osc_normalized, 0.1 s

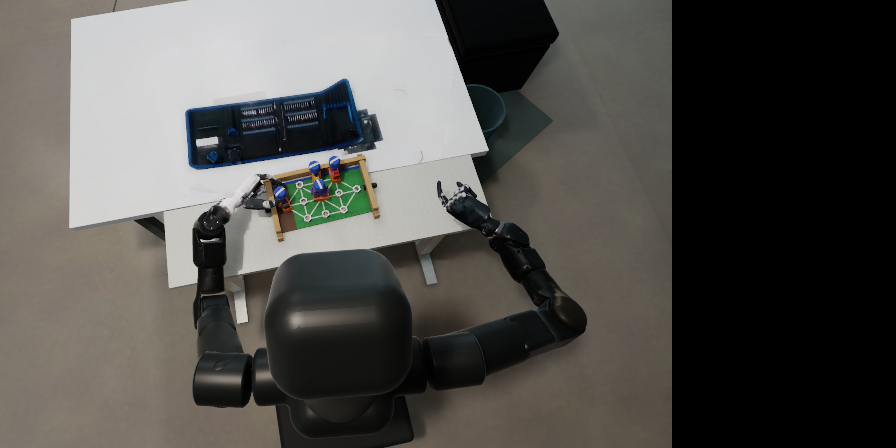R 443 -341 152, 91 18 -39, -5 95 32, 53, tips -34 80 169, -36 151 179, -33 94 115, -52 95 113, -70 99 108. L 476 132 104, -6 -95 -31, 100 -6 -2, 46, tips 3 83 166, 5 150 178, 14 99 112, 32 102 111, 50 107 111. Camera 25 -5 1151, 31 -2 -95, -8 -100 -1

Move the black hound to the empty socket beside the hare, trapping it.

[0.000, 0.000, 0.000, 0.000, 0.000, 0.000, -0.37, 0.000, 0.000, 0.000, 0.000, 0.000, 0.000, 0.000, 0.000, 0.000, 0.000, 0.000, 0.000, 0.000, 0.000, 0.000, 0.004, -0.004, 0.004, -0.004, 0.006, 0.000, 1.00, 0.000, 0.000, 0.000, 0.000, 0.000, 0.000, 0.000, 0.000, 0.000, 0.000, 0.000, 0.000, 0.000, 0.000, 0.000]
